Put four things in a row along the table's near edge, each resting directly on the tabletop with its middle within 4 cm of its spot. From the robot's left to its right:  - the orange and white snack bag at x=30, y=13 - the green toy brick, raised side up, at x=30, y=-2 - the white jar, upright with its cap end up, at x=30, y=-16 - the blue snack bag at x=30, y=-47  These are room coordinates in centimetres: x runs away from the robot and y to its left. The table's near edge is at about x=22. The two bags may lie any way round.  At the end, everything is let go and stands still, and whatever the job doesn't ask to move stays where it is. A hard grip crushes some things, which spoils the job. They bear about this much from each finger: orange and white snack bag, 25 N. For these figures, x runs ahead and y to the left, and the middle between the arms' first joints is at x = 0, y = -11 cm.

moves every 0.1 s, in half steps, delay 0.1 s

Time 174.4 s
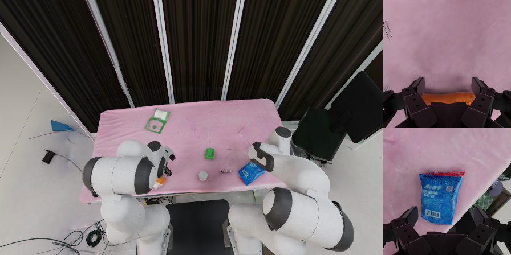C556 R596772368500600500569500427085e572644273 L449799367502600499572498430084e443646299

L453358452
L446374435
L445394425
L460424433
L477446447
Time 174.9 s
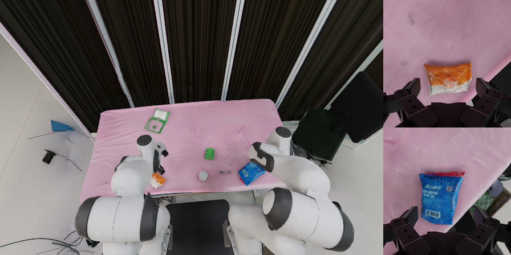C556 R596772368500600500569500427085e572644273 L439778361500600499572499430084e449644271

L492470463
L500484475
L505492482
L505496484
L506496486
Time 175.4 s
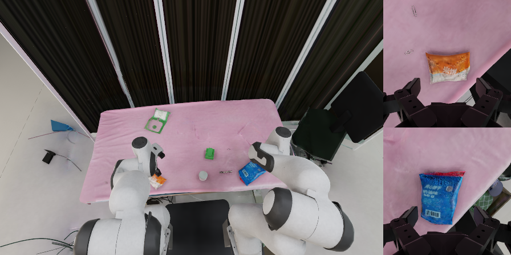C556 R596772368500600500569500427085e572644273 L438775358499600500572501430084e451646260

L506496486
L506494487
L503494491
L503494495
L501496497
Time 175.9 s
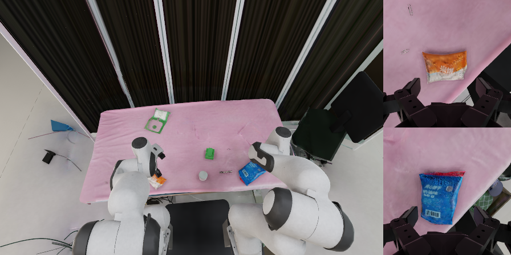C556 R596772368500600500569500427085e572644273 L438774357500600499571499430084e450647259

hold
hold
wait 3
L508504506
L518504511500496500500
L543510524500490500500
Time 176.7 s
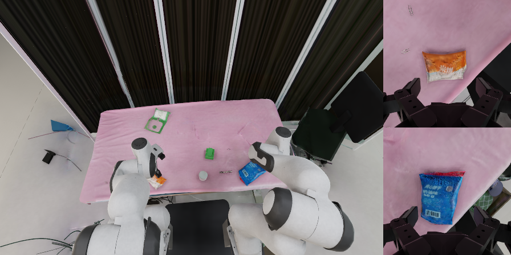C556 R596772368500600500569500427085e572644273 L439774356501600500572500430084e451647257

L566514536499486503500
L560514535499488503500
L570518547499486503500
L578524555497484499500
L587528562497480499500
